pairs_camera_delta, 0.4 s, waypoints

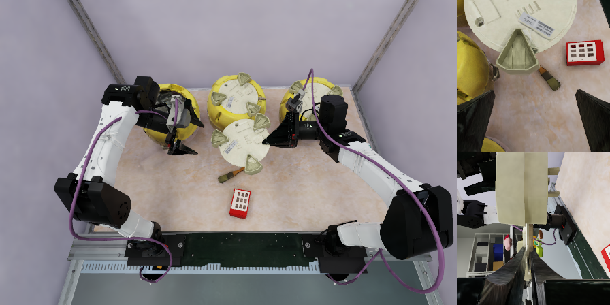R 115 -37 681, -97 -4 22, 20 33 92, 4. L -93 -44 679, 91 27 32, -17 94 -31, 87. Camera 852, -4 -50 -87

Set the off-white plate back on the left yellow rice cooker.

R: position x=-5 y=+15 z=+4 rotation rx=-2.1 ry=-1.3 rz=-3.5 grip=-4 | L: grip=+1
